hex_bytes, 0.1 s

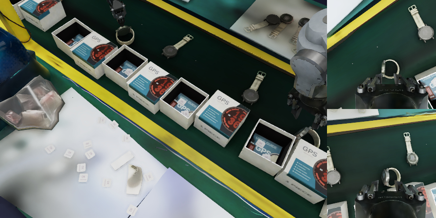R 337 566 309, 32 95 7, 62 -16 -77, 41. L -130 564 657, 4 97 25, 39 22 -90, 30. Camera 646, 0 86 52, 100 0 0

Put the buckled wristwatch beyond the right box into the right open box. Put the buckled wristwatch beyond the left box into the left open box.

7F980680A7F87F380E9BB8077D380880D7FA814B3A
